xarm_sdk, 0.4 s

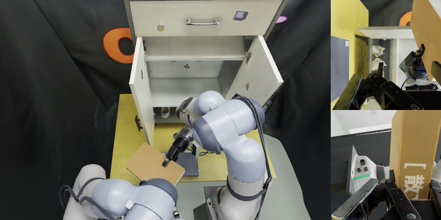R 152 1 429, -79 61 5, 11 7 99, 40. L -31 -33 349, 95 29 -12, 11 4 99, 75. Camera -87 -12 1343, 53 0 -85, -3 -100 -2
right.set_servo_cartesian([151.7, 0.8, 428.7, 87.4, -6.8, -127.2])
right.set_gripper_position(382)
left.set_servo_cartesian([-30.5, -33.3, 349.0, 96.7, 0.6, 106.8])
left.set_gripper_position(727)

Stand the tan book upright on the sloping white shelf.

right.set_servo_cartesian([153.1, -8.7, 422.4, 96.3, -3.1, -119.8])
right.set_gripper_position(0)
left.set_servo_cartesian([-14.8, -17.1, 281.8, 95.4, 2.7, 101.6])
left.set_gripper_position(729)
